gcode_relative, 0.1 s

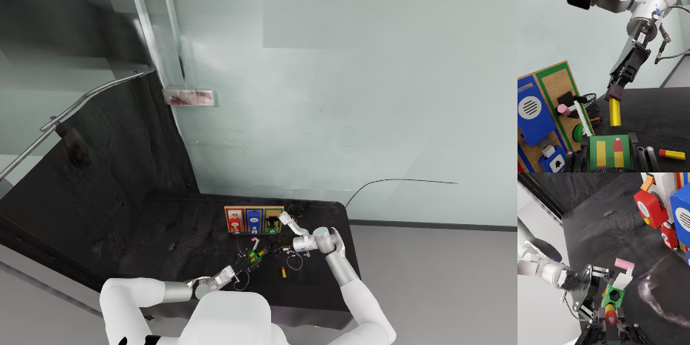R 414 -73 198, 1 87 -50, 85 -27 -45, 13. L 402 -20 149, 64 -76 5, -73 -63 -26, 52. Camera -41 -64 1186, 67 5 -74, 8 -100 1

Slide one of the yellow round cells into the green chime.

T1 G91 G1 X0.0 Y0.0 Z0.0 A0.0 B0.0 C0.0 S0.0
T2 G91 G1 X0.8 Y0.5 Z-0.4 A0.0 B0.0 C0.2 S35.9
